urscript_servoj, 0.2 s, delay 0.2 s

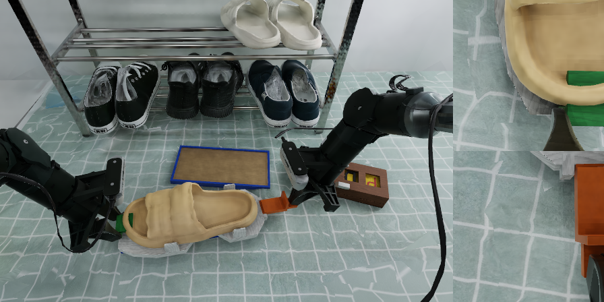R joints 19 109 -71 30 56 -98, 319 -104 54, -7 37 -93, 99 16 0, 0. L joints 9 89 -44 -33 51 105, 262 243 58, 7 -34 -94, -98 -18 -1, 36. Camera 2 35 527, 69 0 -72, -1 -100 0
servoj([0.3347, 1.9089, -1.2462, 0.5202, 0.9756, -1.7151]) # right
rq_move(255) # right
servoj([0.1577, 1.5454, -0.7656, -0.5735, 0.8975, 1.8330]) # left
rq_move(159) # left

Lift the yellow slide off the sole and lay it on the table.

servoj([0.3618, 1.8398, -1.3458, 0.4815, 1.1072, -1.6066]) # right
rq_move(59) # right
rq_move(107) # left
